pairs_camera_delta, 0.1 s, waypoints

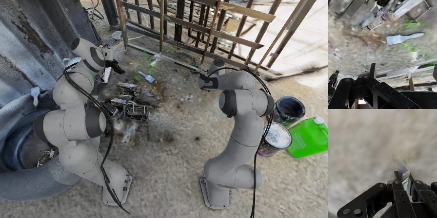R 339 -156 1382, 2 37 93, -95 30 -10, 13. L -277 -263 1135, 41 13 90, -60 -71 38, 88. Camera 1190, -2 -46 -89

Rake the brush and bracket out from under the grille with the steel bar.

R: position x=-24 y=+19 z=+1 rotation rx=-2.2 ry=-8.9 rz=-18.7 grip=-13 | L: position x=-1 y=-1 z=+0 rotation rx=+0.1 ry=+0.2 rz=+0.0
